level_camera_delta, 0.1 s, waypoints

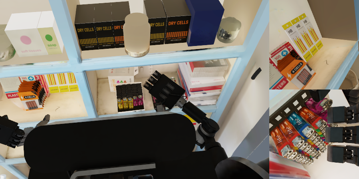R 83 872 659, 15 87 46, 19 44 -88, 21, tips -110 -70 127, -96 -95 122, -72 -113 124, -50 -132 117. L -507 799 497, -6 35 93, 100 -1 7, 114, tips -112 41 144, -161 174 130, -136 196 129, -109 216 121. Camera 950, -2 78 63, 100 2 0

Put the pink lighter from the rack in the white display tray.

R498503499500498501499i500500500m499499500r500499500 L500500500500500500500t500500500i500500500m500500500r501499500
